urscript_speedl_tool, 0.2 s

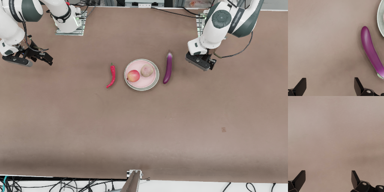R -543 831 473, 0 100 0, -97 0 24, 89. L 296 845 462, 3 100 -2, -81 3 58, 89. Camera 1037, 0 95 32, 100 0 0

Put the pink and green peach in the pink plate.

speedl(in_tool([0.000, 0.000, 0.000, 0.00, 0.00, 0.00]), a=5) # right
rq_move(0) # right
speedl(in_tool([-0.044, -0.082, -0.018, 0.00, 0.01, -0.04]), a=5) # left
rq_move(0) # left
